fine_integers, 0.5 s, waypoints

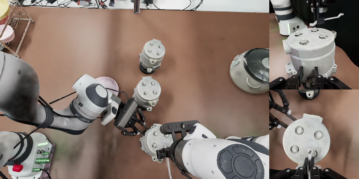R -7 -115 223, 5 13 -99, 13 -98 -13, 7. L 74 -33 151, -45 -73 -51, -85 53 0, 27. Camera -2 20 838, 37 -1 -93, 2 -100 2
-716,-11525,22320,-30035,-1852,-817,731,7424,-3289,15148,10464,-18976,6013,2723

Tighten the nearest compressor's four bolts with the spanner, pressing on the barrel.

1878,-11538,23583,-27837,-13000,-1057,0,7028,-2956,15438,10423,-18851,5884,2729
